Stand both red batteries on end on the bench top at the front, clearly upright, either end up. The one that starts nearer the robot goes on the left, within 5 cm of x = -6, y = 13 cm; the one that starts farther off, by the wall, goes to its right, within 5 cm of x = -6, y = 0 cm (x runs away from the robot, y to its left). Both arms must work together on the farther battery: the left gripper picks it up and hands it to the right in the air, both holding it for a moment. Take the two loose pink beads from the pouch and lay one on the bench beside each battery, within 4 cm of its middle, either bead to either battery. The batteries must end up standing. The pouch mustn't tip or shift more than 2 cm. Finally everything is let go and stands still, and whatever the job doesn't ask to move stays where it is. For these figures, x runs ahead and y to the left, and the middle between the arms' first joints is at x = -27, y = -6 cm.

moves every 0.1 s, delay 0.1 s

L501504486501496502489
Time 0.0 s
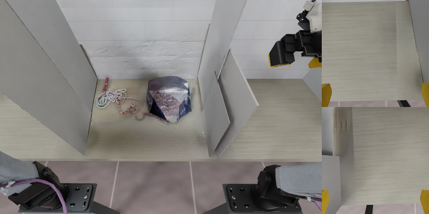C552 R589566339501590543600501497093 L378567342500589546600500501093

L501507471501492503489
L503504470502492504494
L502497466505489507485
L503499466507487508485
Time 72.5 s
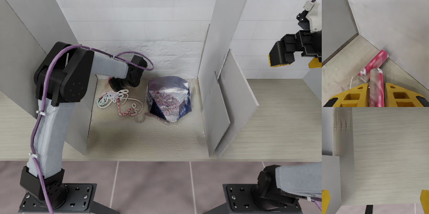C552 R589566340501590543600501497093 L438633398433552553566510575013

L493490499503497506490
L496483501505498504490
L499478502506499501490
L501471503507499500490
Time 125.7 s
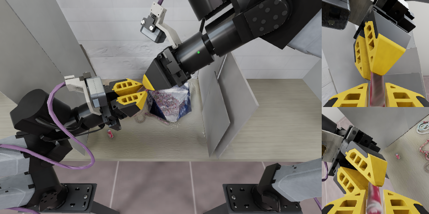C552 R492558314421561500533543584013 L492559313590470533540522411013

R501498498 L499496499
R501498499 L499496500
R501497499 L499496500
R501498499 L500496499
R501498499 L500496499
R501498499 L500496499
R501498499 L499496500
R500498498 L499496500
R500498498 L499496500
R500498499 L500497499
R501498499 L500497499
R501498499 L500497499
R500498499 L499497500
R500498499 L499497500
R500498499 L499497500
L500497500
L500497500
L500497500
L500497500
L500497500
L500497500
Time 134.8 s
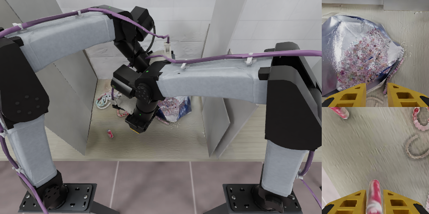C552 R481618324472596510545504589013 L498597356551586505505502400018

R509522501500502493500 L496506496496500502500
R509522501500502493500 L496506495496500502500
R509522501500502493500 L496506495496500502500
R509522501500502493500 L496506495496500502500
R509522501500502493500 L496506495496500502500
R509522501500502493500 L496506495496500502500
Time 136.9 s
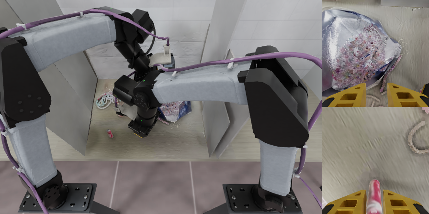C552 R483626324480598509547501588013 L497599355550587502505499400018

R501507498
R501508498498499498500
R501508498498500498500
R501509498498500497500
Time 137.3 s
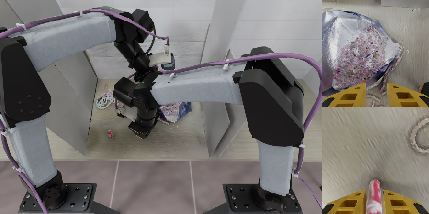C552 R484628324482598508547501588013 L497598355550587502505499400018

R501509498498500497500
R500500500500500500500
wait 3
R500500500500500500514
R500501500500500500507
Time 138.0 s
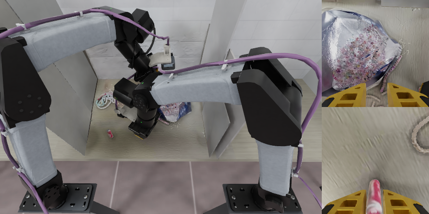C552 R484628324482598508547501588014 L497598355550587502505499400018

hold
hold
hold
hold
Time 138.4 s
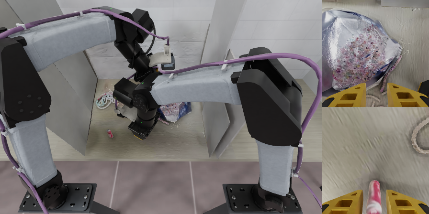C552 R484629324482598508547501588020 L497598355550587502505499400018

hold
R501500499500500499517
R501500499500500499517
R501500499500500500509
hold
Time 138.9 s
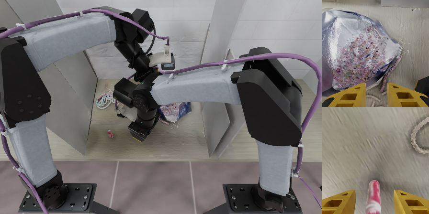C552 R484629324482598509547501588036 L497598355550587502505499400018

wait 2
R497490501501500502500
R496483501502500504500
R495468502504500507500
R494453503506500511500
R494449503507500512500
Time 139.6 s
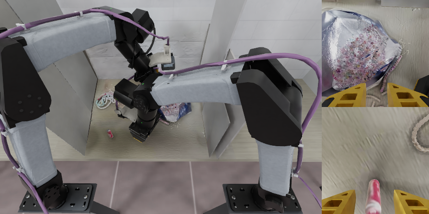C552 R484628324482598509547501588036 L497598355550587502505499400018

R500443500506500511500
R508444496504500508500
R510457495502500505500
R516456492502501504500
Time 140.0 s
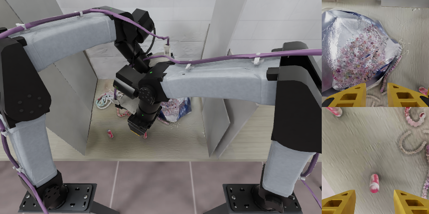C552 R484616324473595514547501588036 L497598355550587502505499400018

R519452490502501504500
R524446488502501504500
R520454491502501504500
R522456490502501504500
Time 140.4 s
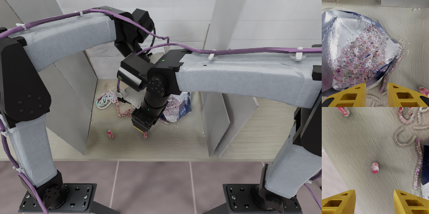C552 R488606322470594515548501588036 L497598355550587502505499400018

R524457488502501504500
R529452486502501505500
R524458489502501504500
R527460487502501505500
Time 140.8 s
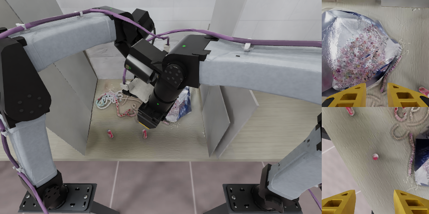C552 R493595319467593517548501588036 L497598355550587502505499400018

R528463484502501505500
R532458482503501507500
R528465484503501506500
R530469483504500507507 L502502504500503501500
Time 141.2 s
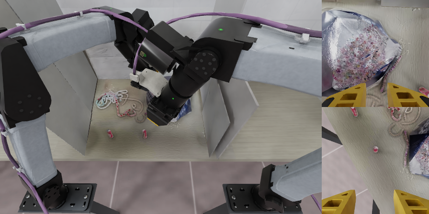C552 R500585315462590520548501587036 L497598355550587502505499400018

R531474481504500507507 L505505507501506502500
R535472477505499509500 L508508510501508503500
R527472482505499509500 L504509505500507503500
R528473481506499510500 L504512505500509504500
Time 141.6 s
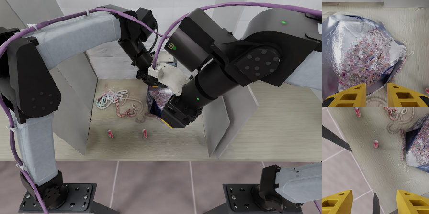C552 R508578310455586524548501588042 L499599358549587501501501400018

R530477480506499510500 L505515506500512506500
R535478476506498511500 L508518510500514506500
R535476477507498513506 L508527509500518508500
R532478479507499512506 L507534506499521510500
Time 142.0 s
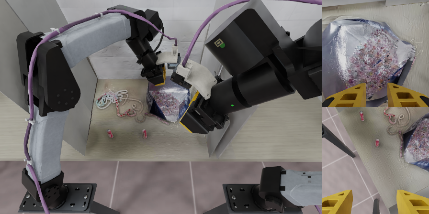C552 R518571304445578529547501588045 L503604364546589497488503401018

R521487485504499508500 L507538502499522510500
R511493492502499504500 L506542497499521509500
R504497497 L504540490499518508500
R503498498 L505535490500514506500
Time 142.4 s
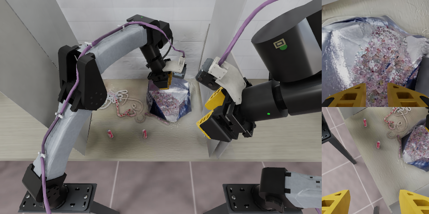C552 R523568301440574531546501589048 L506614366540591490470502405018

R503497498 L503522493501509504500
R503497498 L504522494501507502500
R503497498 L504525496501505502500
R503497498 L504526496501504502500
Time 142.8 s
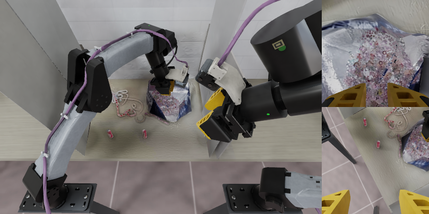C552 R523569300440574531546501589048 L508620364536592486460501408018

R503496498 L505519498502503501500
R502496499 L505517499502503501500
R502497499 L504515499
R501497499 L503516499
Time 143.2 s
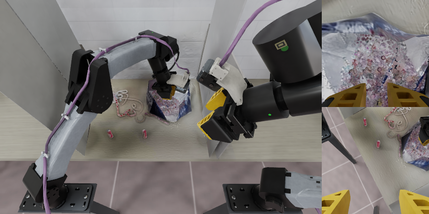C552 R523569300440574531546501589048 L510625363535593486457502410018

R501497499 L502518497500502501500
R501497499 L502517497
R501497499 L502517497501502501500
R501497499 L501514497
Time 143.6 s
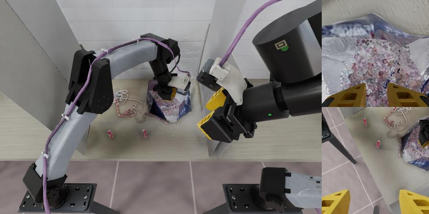C552 R523569300440574531546501589048 L511627363535593486456503410018

R501497499 L501511497
R500498500 L500506499
L499505499
L498505499
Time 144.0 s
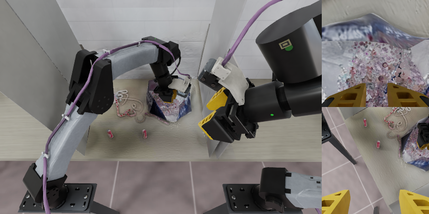C552 R524568300440574531546501589048 L511629362535592486455503411018

L498506498
L498505498
L498505498
L498505498
L498505498
L498505498
L498504498
L498504498
L499502499
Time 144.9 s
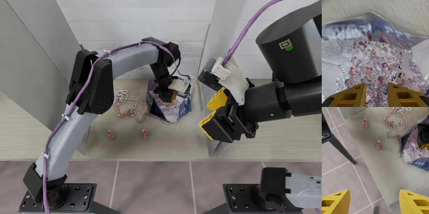C552 R524568300440574531546501589048 L511630362535593486455503411018

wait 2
L500503498500501501500
L501506497
L502508495499501502500
L502510494
L500512495498501502500
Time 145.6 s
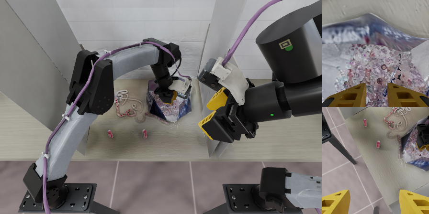C552 R524568300440574531546501589048 L512630361534593486454503411018

L499514496497501503500
L497515498497500503500
L497516498497500503500
L497513497497500503500
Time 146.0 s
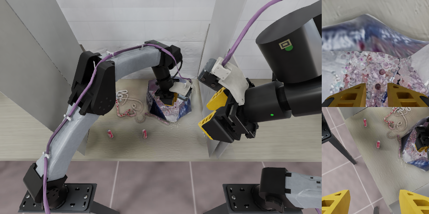C552 R524568300440574531546501589048 L512633361533593484454502411018

L497512498498500502500
L497513497497500502500
L497514497497500503500
L497516497497500503500
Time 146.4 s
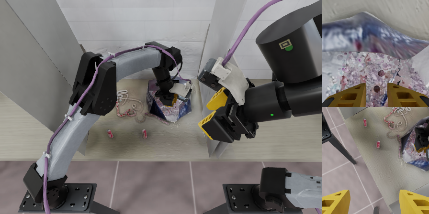C552 R524568300440574531546501589048 L512634360533593483454501411018

L496517497497500503500
L500500500500500500500
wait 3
L500500500500500500495
L500500500500500500495
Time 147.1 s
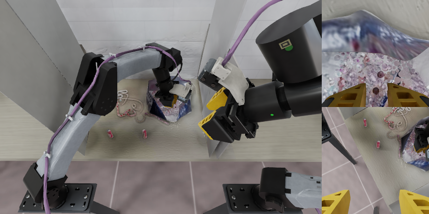C552 R524568300440574531546501589048 L512635360532593483454500411017

hold
hold
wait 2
L500501500500500500495
L500501500500500500495
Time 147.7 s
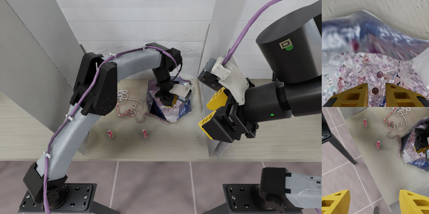C552 R524568300440574531546501589048 L512635360532593483454500411012

hold
hold
hold
hold
L500501500500500500495
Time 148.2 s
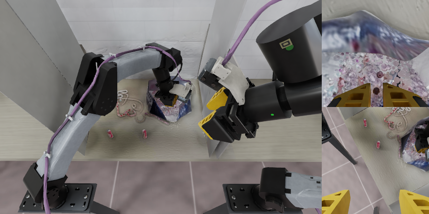C552 R524568300440573531546501589048 L512635360532593483454500411008

L500501500500500500495
L500501500500500500495
L499501499500500500495
hold
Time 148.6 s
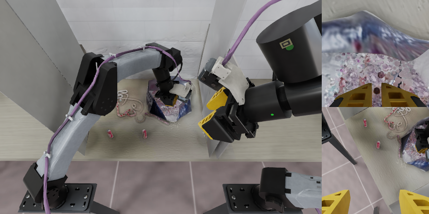C552 R524568300440573531546501589048 L512635360533593483454500411005

L499501499499500501507
L499501499
L500491500501500499500
L501481502503500498500
L499470504503499497500
L497458507504497496500
L484442508501493498500
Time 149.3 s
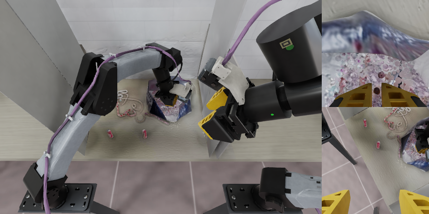C552 R524568300440573531546501589048 L512634361533593484454501411005

L472427508498490499500
L472434506497490500500
L467445490496495500500
L466458471494501500500
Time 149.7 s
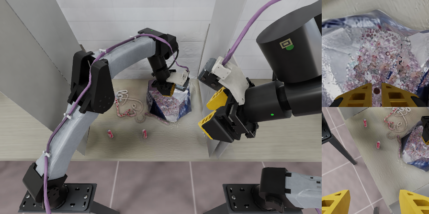C552 R524568300440573531546501589048 L508623365535593487458503409005

L465461460494505500500
L468463459497508497500
L469467461499509495500
L469473462499509494500
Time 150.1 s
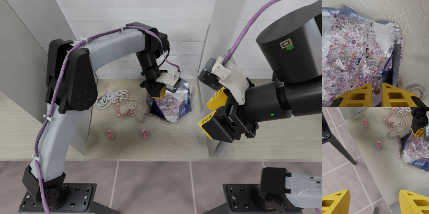C552 R524568300440573531546501589048 L497617354530593479454495411005

L481477476501507493500
L483481477502507492500
L482485474502507492500
L476486465501507492500
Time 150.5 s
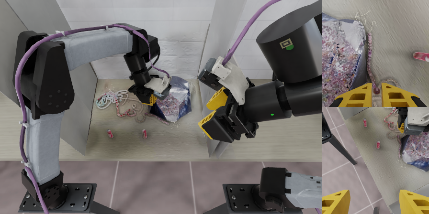C552 R524568300440573531546501589048 L488615342529592474446493416005

L484482476502505492500
L486488478503505491500
L486497477502506491500
L483503473501505493500
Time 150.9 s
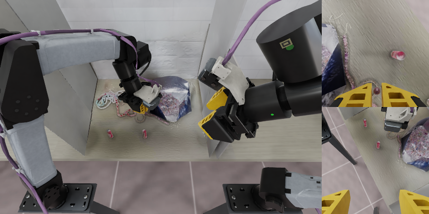C552 R524568300440573531546501589048 L483615334530591472441495420005

L489507483503504492500
L496511492505503491500
L500506498504501492500
L503507502504500493500
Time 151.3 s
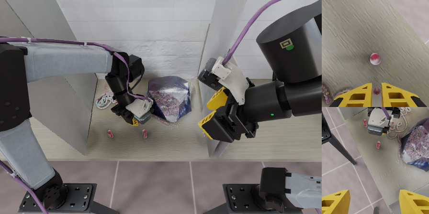C552 R524568300440573531546501589048 L478622327530591470437496423005

L505505505505499493500
L504508503504499493500
L503504502503499494500
L503502503503499494500
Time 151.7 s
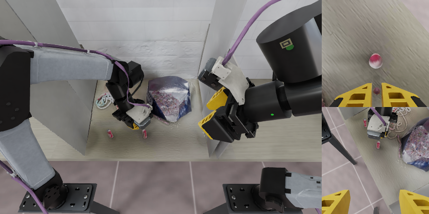C552 R524568300440573531546501589048 L478627327532591473436500423005

L503500503502499495500
L502501501501499495500
L502501500501499495500
L501503499500499496500
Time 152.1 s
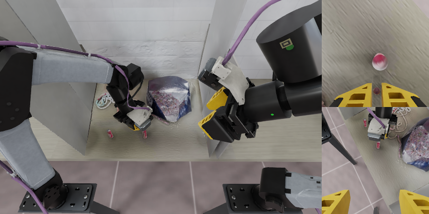C552 R524568300440573531546501589048 L479630328533591476436503423005

L501503499500499496500
L501500500500498496500
L501498499499498497500
L501496499499498497500
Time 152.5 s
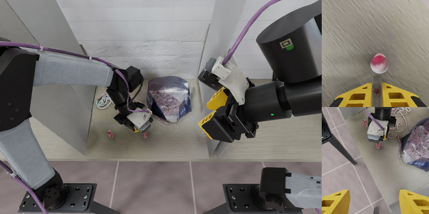C552 R524568300440573531546501589048 L479632328534591477436505424005

L501495499498498497500
L500495498498498497500
L500495498498498497500
L500495498498498497500
L500495498498498497500
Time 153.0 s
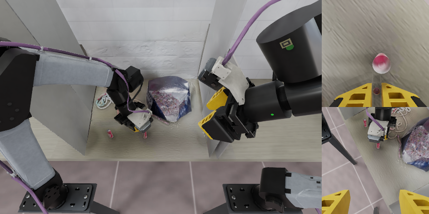C552 R524568300440573531546501589048 L479632329535591478436506424005

L500495497498498498500
L499495497497498498500
L499495497497498498500
L499495497497498498500
L499495497497498498500
L499495497497498498500
L499495497498499498500
L499496497
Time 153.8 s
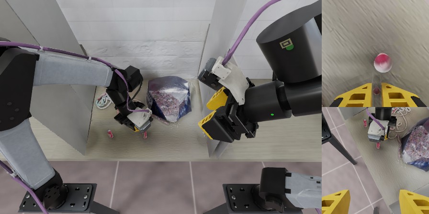C552 R524568300440573531546501589048 L479632329536590477437506423005

L499497496
L499497496
L499497497
L499497497
L499497497
L499497497
L499497497
L499497497
L499497497
L498497497
L499497498
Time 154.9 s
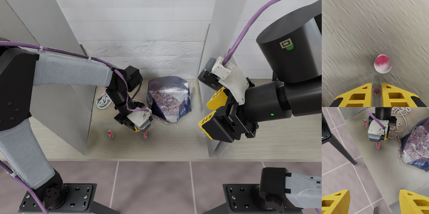C552 R524568300440573531546501589048 L479632328537590477437506423005

L499497498
L499497499
L499497499
L499499499499500500500
L499502498498500501500
L498504497
L498507497497500502500
L497509497496500503500
L497511496496500503500
L497514496495500503500
L497516496494500504500
L496518495494500504500
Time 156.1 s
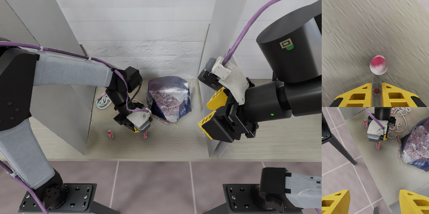C552 R524568300440573531546501589048 L479633328537590475437504423005

L496517495494500504500
L496516495494500504500
L496517495494500504500
L496517495494500504500
